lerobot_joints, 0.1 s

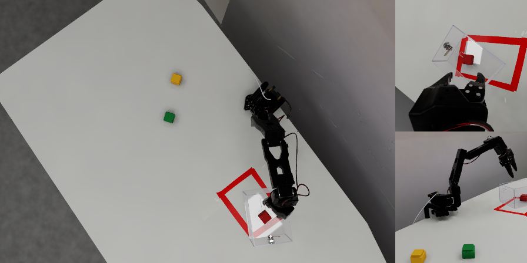R joints -53 24 -42 78 -142, 186 236 143, 31 40 -86, 4 -91 -41, 44. Camera 211 -48 1034, -3 -4 -100, -72 70 0
{"j1.pos": -52.6, "j2.pos": 23.9, "j3.pos": -42.0, "j4.pos": 77.7, "j5.pos": -141.6, "grip.pos": 38}

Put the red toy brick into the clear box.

{"done": true}
